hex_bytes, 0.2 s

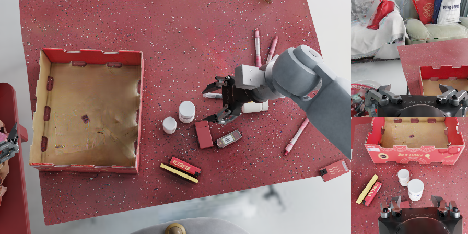R 70 1177 322, -57 82 0, -1 0 100, 66. L -385 1038 251, 5 56 82, 100 0 -6, 101. Camera 1279, 0 97 24, 100 0 0

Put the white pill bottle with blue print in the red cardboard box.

7FA7FB8048008008005AA800800800800800800000
